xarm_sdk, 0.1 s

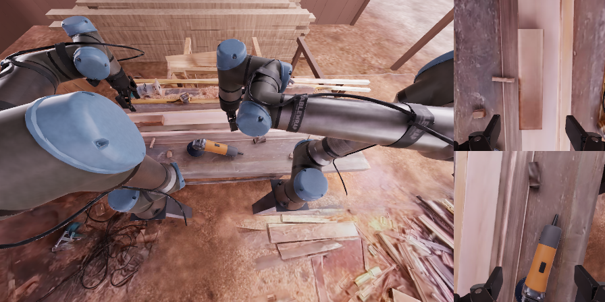R 285 -57 251, 8 -7 -99, -98 -17 -7, 88. L 425 394 237, 1 1 -100, 100 -3 1, 80. Camera -121 -6 762, 46 -4 -89, -6 -100 2
right.set_servo_cartesian([285.3, -57.1, 251.2, -176.0, -4.6, -80.7])
right.set_gripper_position(849)
left.set_servo_cartesian([425.1, 394.2, 237.3, 179.4, -0.5, 88.5])
left.set_gripper_position(775)

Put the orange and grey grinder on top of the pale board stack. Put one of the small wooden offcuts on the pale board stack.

right.set_servo_cartesian([272.2, 5.1, 212.9, -178.8, -1.2, -94.3])
left.set_servo_cartesian([426.3, 394.5, 199.2, 180.1, 0.2, 90.6])
left.set_gripper_position(769)
